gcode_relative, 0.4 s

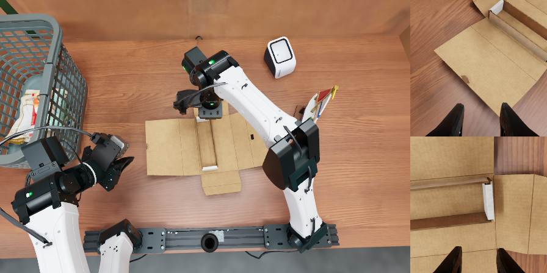R 377 11 112, 6 5 -100, 100 -1 6, 27. L 216 236 190, 54 -45 -71, -64 -76 0, 27. Camera 60 30 793, 33 -1 -95, -3 -100 0

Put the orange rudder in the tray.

T1 G91 G1 X-36.6 Y-71.5 Z21.3 A9.8 B-7.9 C-27.1 S27.7
T2 G91 G1 X0.0 Y0.0 Z0.0 A0.0 B0.0 C0.0 S28.0
